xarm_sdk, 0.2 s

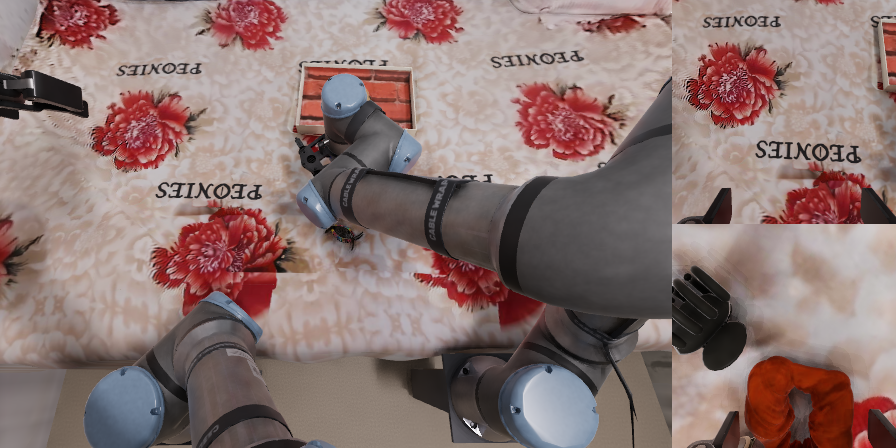R 501 -24 35, 10 -3 -99, 85 52 7, 87. L 370 374 419, 47 2 -88, 2 -100 -1, 88. Camera 60 1 763, 39 0 -92, -1 -100 0
right.set_servo_cartesian([500.8, -23.6, 35.4, 175.9, 4.8, 120.9])
right.set_gripper_position(841)
left.set_servo_cartesian([370.3, 373.6, 418.9, -179.4, -27.8, 0.9])
left.set_gripper_position(849)

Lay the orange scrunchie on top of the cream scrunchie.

right.set_servo_cartesian([502.0, -24.7, 17.7, 176.1, 4.7, 120.9])
right.set_gripper_position(845)
left.set_gripper_position(850)
